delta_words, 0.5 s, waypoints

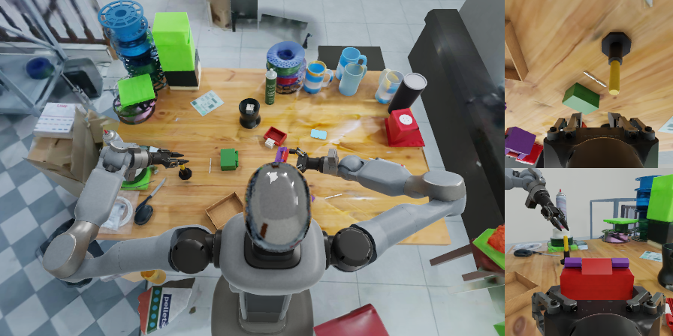R 107 1091 637, -93 25 26, 27 2 96, 94. L -298 1068 636, 63 67 40, -63 14 76, 41. Camera 1229, -1 88 48, 100 1 0

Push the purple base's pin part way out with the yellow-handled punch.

R right 0 close 41 L left 59 down 27 near 12 tipaway 5 cw 1 tipleft 8 close 1
